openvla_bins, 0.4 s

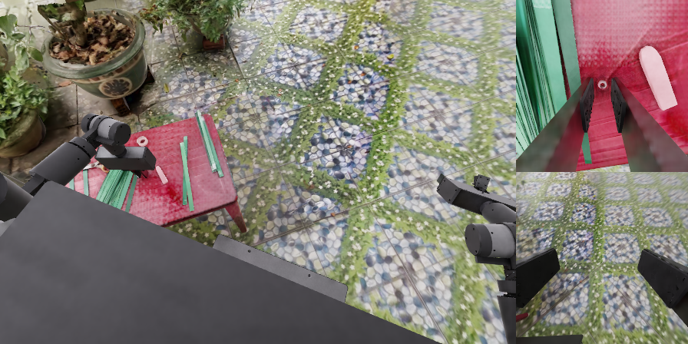R 579 37 708, 29 -29 91, 92 35 -18, 86. L -431 7 915, 0 44 90, 100 1 -1, 18. Base. Head 23 63. Camera 842, -1 -44 -90

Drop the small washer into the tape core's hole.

128 128 128 128 128 128 255 128 130 132 127 128 128 53 128 128 128 128 128
